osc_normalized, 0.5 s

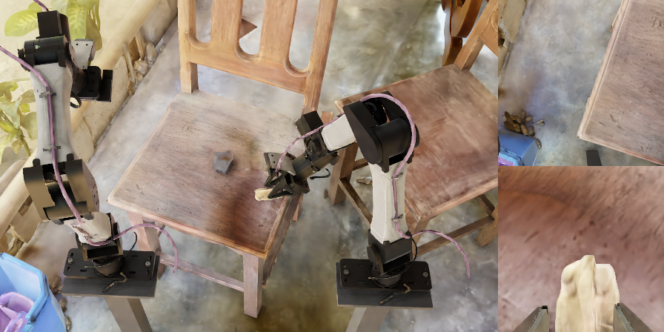R 233 -52 22, -19 72 -67, 97 23 -3, 32. L 271 358 315, 47 0 -88, 1 -100 0, 90. Camera -549 -28 1199, 59 2 -81, 4 -100 0

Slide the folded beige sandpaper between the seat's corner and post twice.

[0.002, 0.001, 0.001, 0.000, 0.000, 0.000, 0.29, 0.000, 0.000, 0.000, 0.000, 0.000, 0.000, -1.00]
